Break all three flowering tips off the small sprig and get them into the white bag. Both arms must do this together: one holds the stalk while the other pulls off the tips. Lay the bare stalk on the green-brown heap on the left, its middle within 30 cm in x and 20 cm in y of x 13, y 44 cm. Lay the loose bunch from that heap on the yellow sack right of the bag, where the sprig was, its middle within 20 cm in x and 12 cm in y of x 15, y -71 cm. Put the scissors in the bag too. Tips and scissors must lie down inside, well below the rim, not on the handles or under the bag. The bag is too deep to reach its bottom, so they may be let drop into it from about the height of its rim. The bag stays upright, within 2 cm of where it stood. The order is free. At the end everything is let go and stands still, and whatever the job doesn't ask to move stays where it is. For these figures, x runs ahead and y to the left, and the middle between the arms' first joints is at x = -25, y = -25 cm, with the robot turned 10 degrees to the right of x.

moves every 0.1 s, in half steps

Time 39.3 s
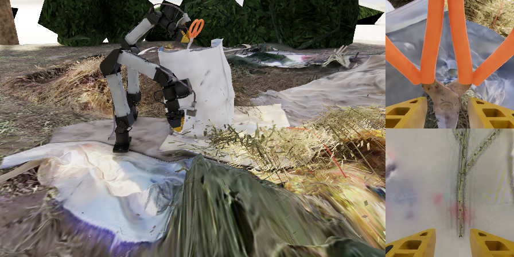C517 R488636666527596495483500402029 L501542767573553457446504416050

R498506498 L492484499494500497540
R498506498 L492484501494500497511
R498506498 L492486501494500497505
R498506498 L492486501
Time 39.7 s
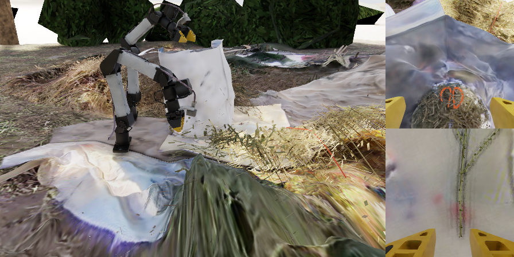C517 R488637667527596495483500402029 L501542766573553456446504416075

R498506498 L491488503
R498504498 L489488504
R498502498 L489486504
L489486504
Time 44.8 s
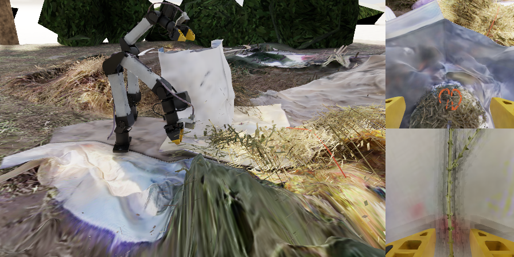C517 R487650664527596493478499402029 L500540766573551455446503416075

R499512504
R499506504
R499504504
R499506504
R499504504
R500504502
R500504502
R500504502
R500504502
R500504502
R500500500500500500500
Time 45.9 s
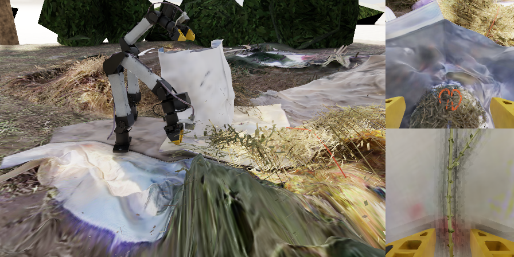C517 R487651664527596493479499402029 L500540766573551455446503416075

hold
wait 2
R500500500500500500471
R500500500500500500471
R500500502500500500492
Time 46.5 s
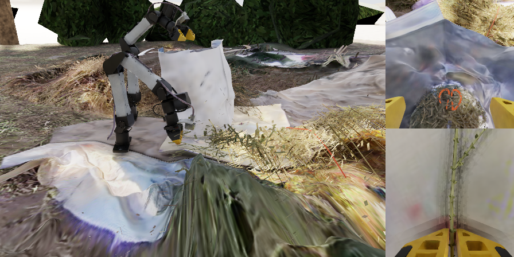C517 R487651663527596493479499402005 L500540766573551455446503416075

R500500502500500500495
R500500502500500500495
R500500502500500500495
R502472502500498498495
R504446503499494496495
R520418503495484483495
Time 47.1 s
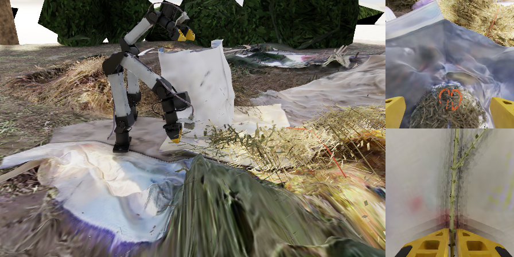C517 R485649664524597494480499402005 L500540766573551455446503416075

R538396502489476470495
R544408501489478470495
R546404506489474468495
R545402510489470468495
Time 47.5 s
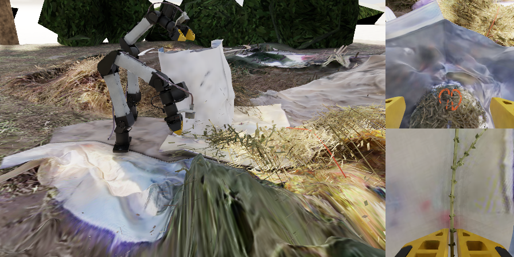C517 R489639663536593492489495401005 L500540766573551455446503416075

R543410511493472470495
R546400514491470468495
R548396518490468466495
R541404519491472470495
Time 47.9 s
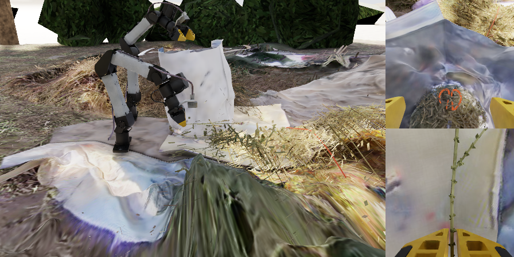C517 R494629663547588492500491400005 L500540766573551455446503416075

R543398522489470468495
R546392526488468465495
R540402525489470468495
R542394527490468464495
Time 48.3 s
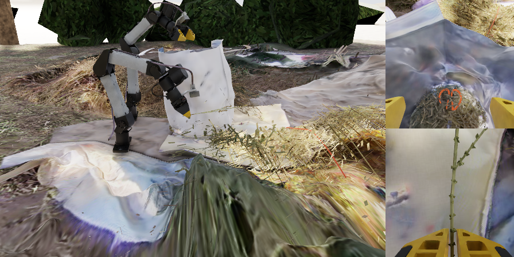C517 R499620664558582494511485402005 L500540766573551455446503416075

R544388530488468463495
R540394527490470466495
R539388531488468463495
R539384533488466463495
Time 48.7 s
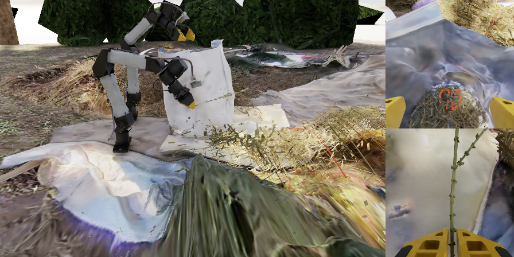C517 R504610666568574498521478405005 L500540766573551455446503416075

R533394532490470466495
R534388536488468463495
R534388538488466463495
R528394535489470468495
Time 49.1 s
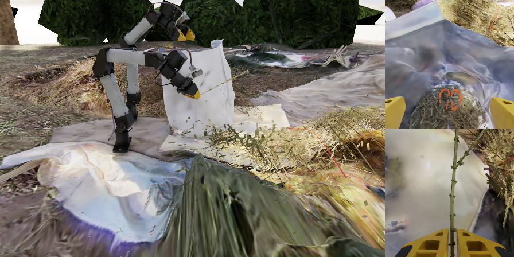C517 R510598668577564503529469409005 L500540766573551455446503416075

R528392539487468467495
R531392542486466465495
R528404537489470470495
R525402541487468469495
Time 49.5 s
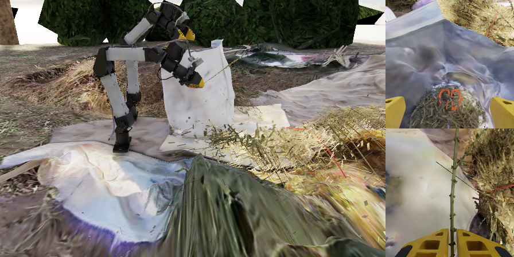C517 R514587670584554509535459415005 L500540766573551455446503416075

R527398543487466467495
R522408540489470470495
R521404544487468467495
R522398548483466467495
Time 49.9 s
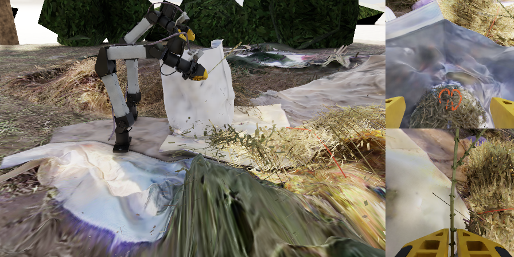C517 R519577673589544516539450423005 L500540766573551455446503416075

R517410543487470471495
R514408547485468469495
R516402549483466467495
R519394556480460462495 L493494503499508496495
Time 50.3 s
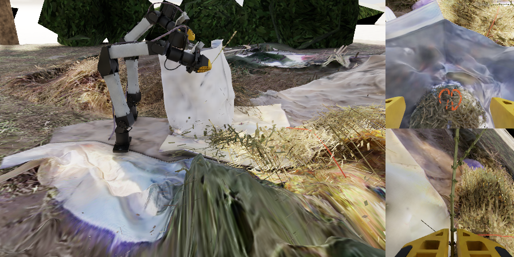C517 R524567676591533524541439432005 L500540766573551454446503416074

R516396560478458460495 L485486506497516491495
R513402565476458461495 L479480506494524487491
R513408567474458461495 L470476507494528485494
R513412567474458461495 L463476504495530483492
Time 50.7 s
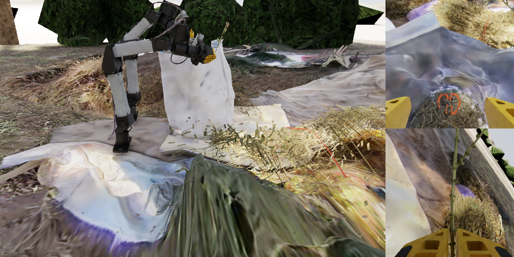C517 R529556682590521537539425447005 L499537768572545447439504421064

R509416566472460461495 L464478500495532483494
R509422566472460461495 L465482500495534483492
R507422568473460459495 L466482498494534485494
R507428568473462459495 L464482498494536485492
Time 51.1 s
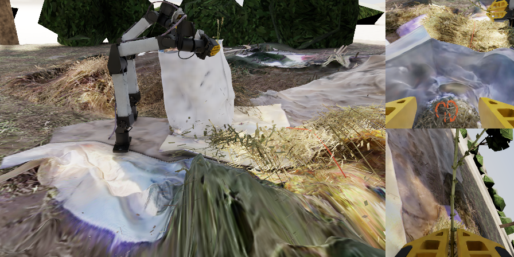C517 R535548689586512550533412465005 L495533769568538437430506429053

R505432568473462459495 L464480498495536483494
R503436567473462459495 L462478500493536481492
R503438567473464459495 L460480499493536481494
R501444567473464457495 L458480499493536483492
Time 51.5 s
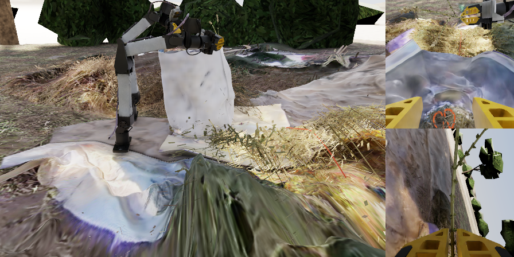C517 R539542697578504562520404481005 L492529770561530426421511439042

R499448567475464457495 L460480497495534483494
R493458552481472468495 L468486497496526487500
R492462547483476471495 L476490496498518489500
R490460545483476471495 L484494497499512494500
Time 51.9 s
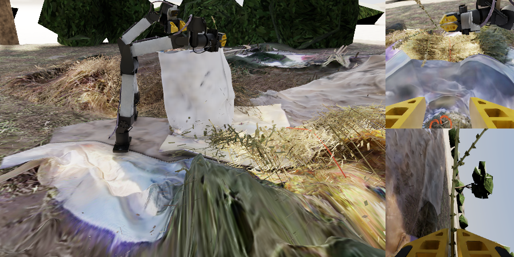C517 R542539702571501571508401493005 L489527770554525420416514448038

R490460545485478469495 L490498500499506496500
R489466539488482476495 L494498501
R488472534489484480495 L495500503
R488470533489484480495 L495500503
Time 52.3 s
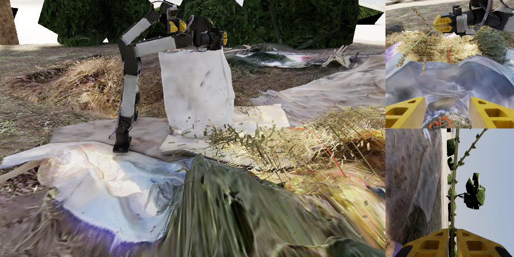C517 R544537706566499575499400499005 L488527770553525419415514449038

R490472535490482478495 L495500503
R490472537492482478495 L495500503
R490474537492482478495 L495500503
R487474530493486483495 L495500503
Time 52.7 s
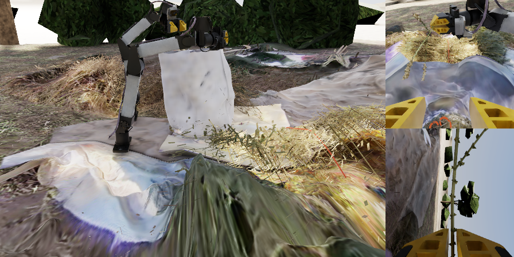C517 R545537708561497579491400503005 L488527770553524419415514449038

R484472524496490487495 L496500501
R482472521498492489495 L496502501
R482472519497492491495 L496502501
R484472520499492492495 L496502501
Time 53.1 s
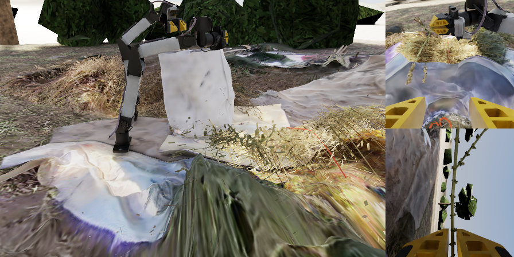C517 R545536709560497580489401505005 L488527770553524418415514449038

R485474518499494492495 L496502501
R485476518499494494495 L496502501
R487478518499494494495 L498502500
R487478518501494494495 L498502500
